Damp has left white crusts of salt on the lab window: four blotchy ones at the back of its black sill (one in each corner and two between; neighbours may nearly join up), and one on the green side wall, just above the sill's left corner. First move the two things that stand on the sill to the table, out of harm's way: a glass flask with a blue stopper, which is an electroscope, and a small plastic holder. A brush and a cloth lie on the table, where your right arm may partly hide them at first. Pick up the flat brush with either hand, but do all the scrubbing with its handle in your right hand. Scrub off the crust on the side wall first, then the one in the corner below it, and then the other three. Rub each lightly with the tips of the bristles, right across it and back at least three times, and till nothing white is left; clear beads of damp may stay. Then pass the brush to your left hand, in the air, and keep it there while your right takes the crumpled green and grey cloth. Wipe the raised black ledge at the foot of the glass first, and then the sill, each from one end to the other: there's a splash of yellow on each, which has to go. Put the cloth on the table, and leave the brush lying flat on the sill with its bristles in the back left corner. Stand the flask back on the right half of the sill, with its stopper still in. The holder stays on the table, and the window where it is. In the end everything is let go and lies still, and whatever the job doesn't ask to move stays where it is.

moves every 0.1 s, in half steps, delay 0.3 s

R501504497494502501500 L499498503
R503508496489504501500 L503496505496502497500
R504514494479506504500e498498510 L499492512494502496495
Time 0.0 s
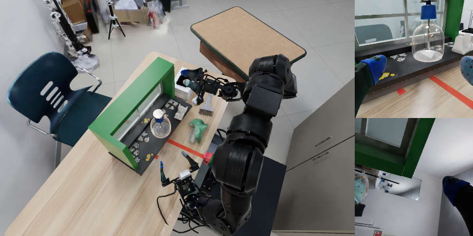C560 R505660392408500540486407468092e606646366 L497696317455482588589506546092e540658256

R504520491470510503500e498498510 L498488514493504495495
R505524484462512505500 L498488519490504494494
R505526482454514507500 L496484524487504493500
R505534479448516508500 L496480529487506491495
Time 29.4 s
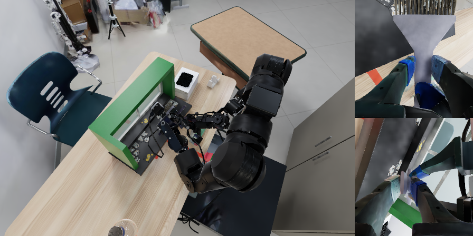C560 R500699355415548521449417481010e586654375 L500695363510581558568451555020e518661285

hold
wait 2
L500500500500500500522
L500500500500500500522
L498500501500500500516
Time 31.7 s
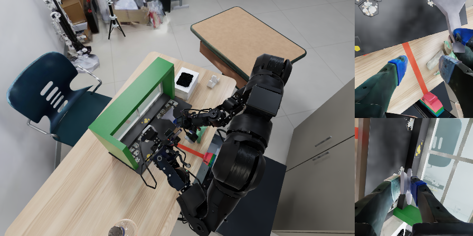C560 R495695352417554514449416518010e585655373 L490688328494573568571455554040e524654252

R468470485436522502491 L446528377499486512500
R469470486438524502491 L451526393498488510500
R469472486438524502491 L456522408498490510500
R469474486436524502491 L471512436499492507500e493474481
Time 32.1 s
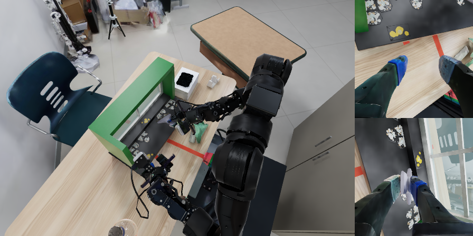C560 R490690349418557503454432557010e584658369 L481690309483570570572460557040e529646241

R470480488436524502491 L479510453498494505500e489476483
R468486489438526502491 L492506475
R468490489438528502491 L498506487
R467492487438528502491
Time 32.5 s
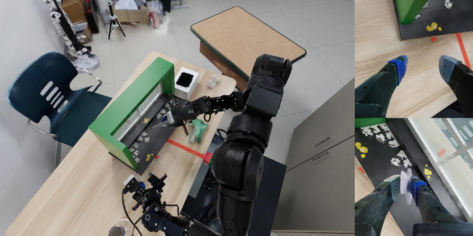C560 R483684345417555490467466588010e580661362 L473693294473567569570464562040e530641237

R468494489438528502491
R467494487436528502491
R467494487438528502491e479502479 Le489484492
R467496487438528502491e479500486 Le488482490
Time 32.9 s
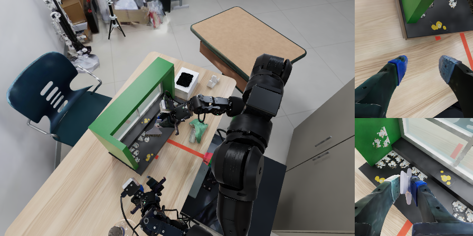C560 R476680343414548484486508599010e576663353 L472694292473567569570465562040e529640236

R465492488441526503491 L501502497
R465490488441526503491
R466490490441526503491
R473494491452522502491e481498489
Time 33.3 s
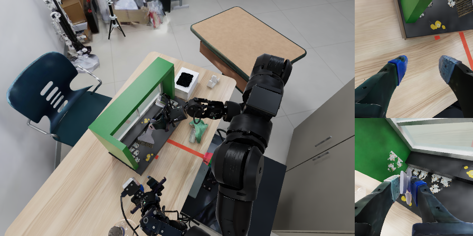C560 R469679340410539482505551586010e572663347 L472694292473567569571465561040e528638235

R477494494461520502491e486500503
R485496496476512501491
R489498496483506502491 Le490488494
R494496496490502503491 Le491488496
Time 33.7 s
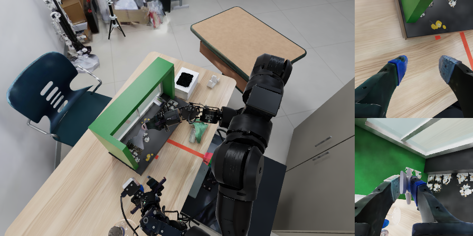C560 R463676339406531485517580557010e568662341 L472694292473568569570465562040e528638235

R496498500e498502510
R497496499e499502512
hold
hold
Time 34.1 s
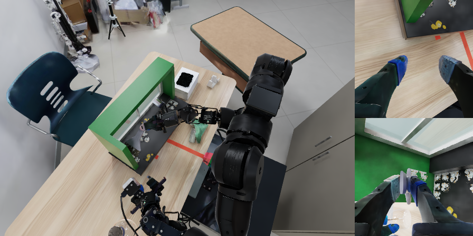C560 R462676338406529486519586547010e567662341 L472694292473568569570465562040e527637234

hold
hold
R492494502
R486492503
R485496492
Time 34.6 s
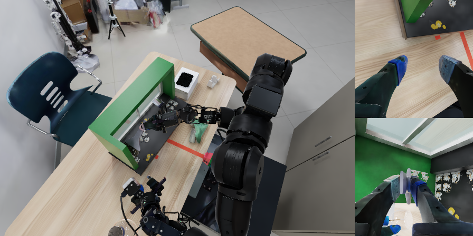C560 R461676338405529486519586547010e566662342 L472694292473568569570465562040e527636234

R487502482e488500521
R491532482e492502529
R497560495
R504566494
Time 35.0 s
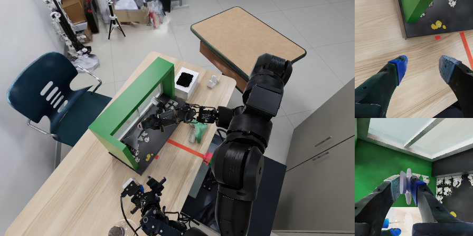C560 R459675338405529486519586547010e565662343 L472694292473568569570465562040e527636234

R504566494
R501570497e485498523
R503566496e485498528
R503498492
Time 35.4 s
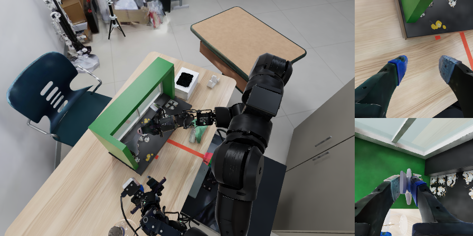C560 R458685338405528487519586548010e563663346 L472694292473568569570465562040e527636234

R502434495
R496394496498500505491
R498398496e505500524
R502470495e502500526
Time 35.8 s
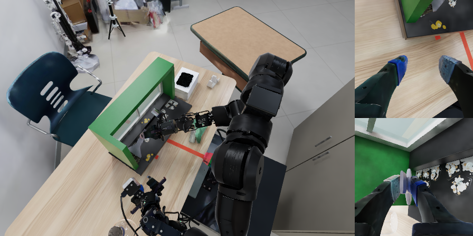C560 R458688337406531487521585548010e562663350 L472694292473568569570465562040e527636234

R498534496
R502562495
R504568494
R502568495
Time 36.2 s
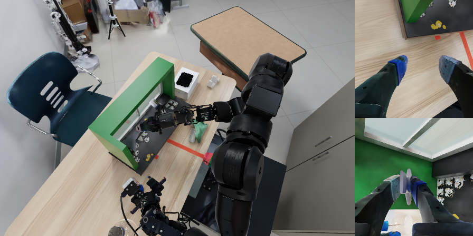C560 R458678338405528487519586547010e563663353 L472694292473568569570465562040e527636234

R501560497
R503498496
R498432496
R495394494499500507491e512500519
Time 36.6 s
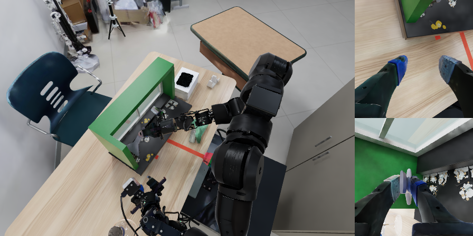C560 R459694337406530486520586548010e562662353 L472694292473568569570465562040e527636234

R498398496e505500520
R502472495
R498530496
R503560496
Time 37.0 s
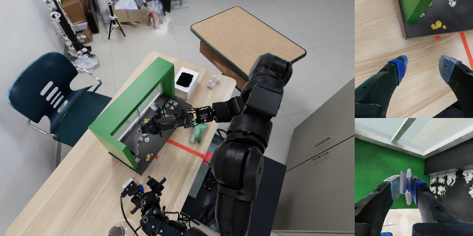C560 R459680337406532488522585548010e562662354 L472694292473568569570465562040e527636234

R504568496
R502570495
R502566495
R500496496
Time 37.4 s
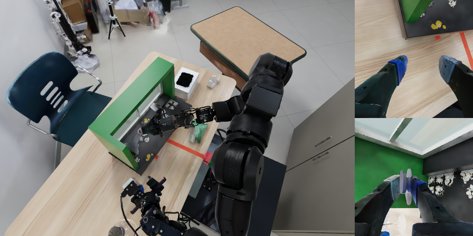C560 R458686338405528487519586548010e562662354 L472694292473568569570465562040e527636234

R498430496
R496394496498498505491
R498398496
R502470495
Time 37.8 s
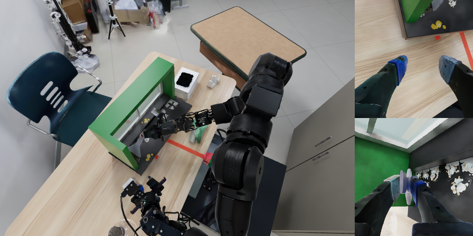C560 R459691337406532487522585548010e561662353 L472694292473568569570465562040e527636234

R500534496
R504562496
R506562495
R502552495
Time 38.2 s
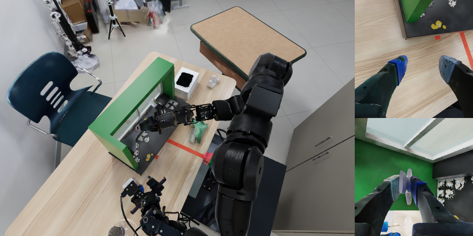C560 R457678338405528488519586548010e562662355 L472694292473568569570465562040e527636234

R502550495
R501538497
R498522496
R508494507506500490491
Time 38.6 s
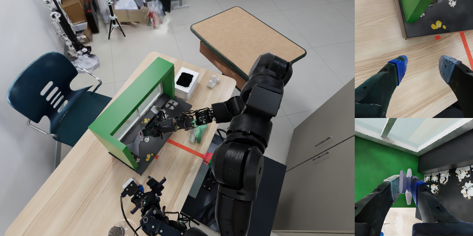C560 R458690337405529486520586548010e562662354 L472694292473568569570465562040e527636234

R518470518513502478491
R510466511508500489491
R502480499
R504502496
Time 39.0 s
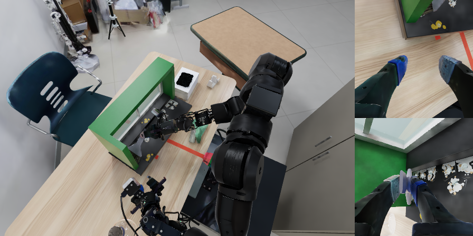C560 R460694339408537489527582550010e561662354 L472694292473568569570465562040e527636234

R504504498
R504506498
R504504498
R504504498
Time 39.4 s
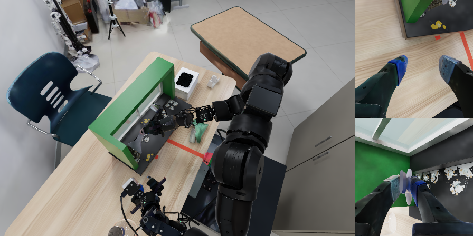C560 R460690340408538490528581551010e562662355 L472694292473568569570465562040e527636234

hold
hold
hold
R492500488509500491491
R485500478517500480491
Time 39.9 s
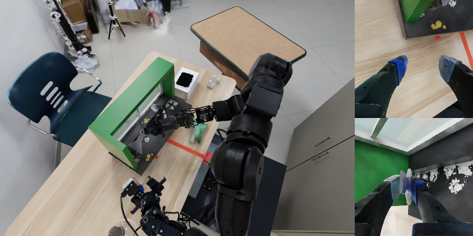C560 R460690340408539489528581552010e562662355 L472694292473568569570465562040e527636234

R475490468518498482491
R471486468519498484491
R482502478511500490491
R489514487
R513514522e511500526
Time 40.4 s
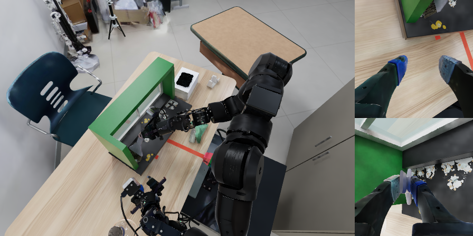C560 R458692335416554496540567562010e557661354 L472694292473568569570465562040e527636234

R531506549e532504547
R537504566
R540500563
R543502564
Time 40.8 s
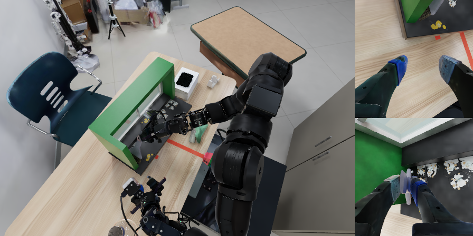C560 R458693336416554495539567563010e556661354 L472694292473568569570465562040e527636234

R542502562
R506500513
R474502461e473506460
R462502432e459506444
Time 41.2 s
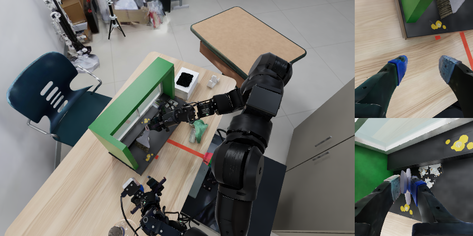C560 R466693348416554496539567564010e563661362 L472694292473568569570465562040e527636234

R462502436
R460502442
R461502439
R494502487
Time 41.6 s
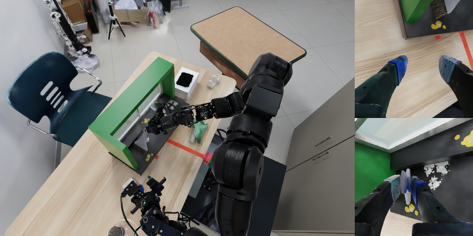C560 R462693342416554496540567563010e561662358 L472694292473568569570465562040e527636234

R526502539
R538502568
R539502565
R542500562
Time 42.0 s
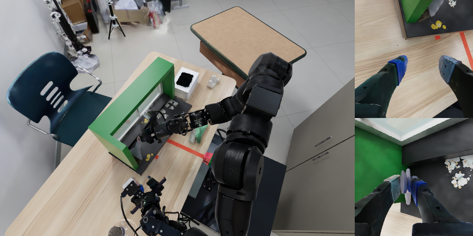C560 R459693337416554496539566564010e557661354 L472694292473568569570465562040e527636234

R540500563
R507502510
R474502461
R462502432
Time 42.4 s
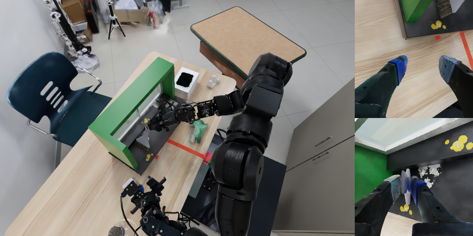C560 R466693348416554496539566564010e564662361 L472694292473568569570465562040e527636234

R462502436
R459502440
R461502439
R493502490
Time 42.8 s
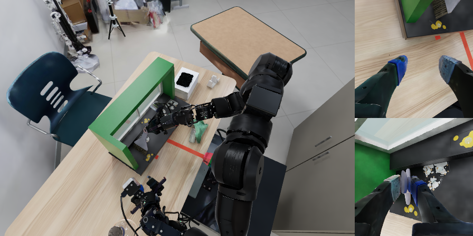C560 R462693343416554497540567563010e561662358 L472694292473568569570465562040e527636234

R524500539
R538500568
R541500565
R541500560
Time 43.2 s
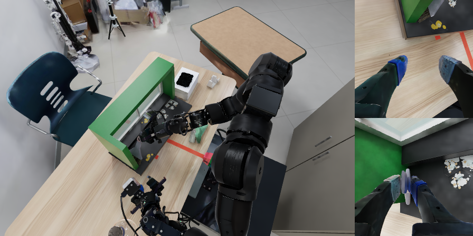C560 R459693337416554496539566564010e557661355 L472694292473568569570465562040e527636234

R539500561
R507500510
R474500461
R460500433
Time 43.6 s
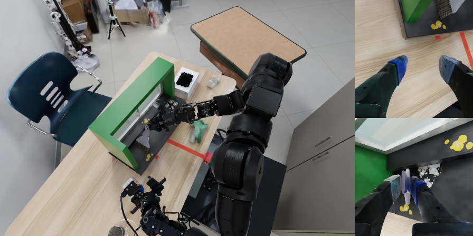C560 R466694348416554496539566564010e564662361 L472694292473568569570465562040e527636234

R460502437
R459502440
R461502439
R495500489
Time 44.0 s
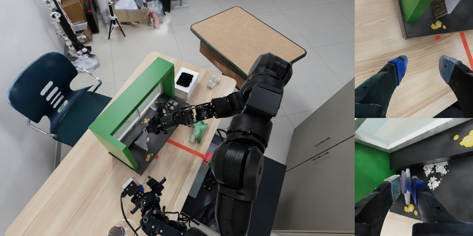C560 R461694341416554497540567563010e560662357 L472694292473568569570465562040e527636234

R526500539
R536502569
R537500562
R534500550
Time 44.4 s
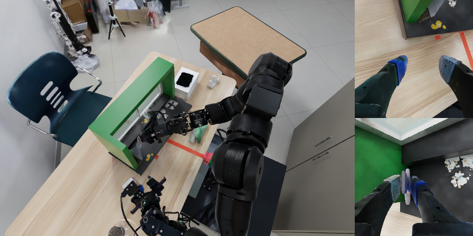C560 R458694335416554495539567563010e556661353 L472694292473568569570465562040e527636234

R528500544
R524500535
R517500525
R505478506507500492491
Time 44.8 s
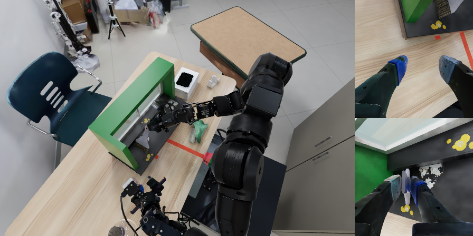C560 R466694348416554496540566564010e564661361 L472694292473568569570465562040e527636234

R496456493518500487491
R492464493514500493491
R488476495e491502491
R496492500e499504489
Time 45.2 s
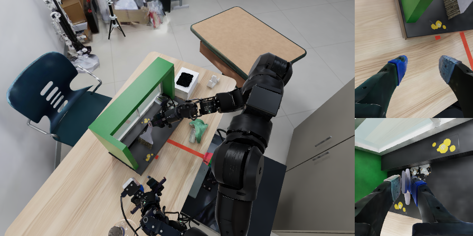C560 R469692351419559499544562565010e566661364 L472694292473568569570465562040e527636234

R497496499
hold
hold
R498498496
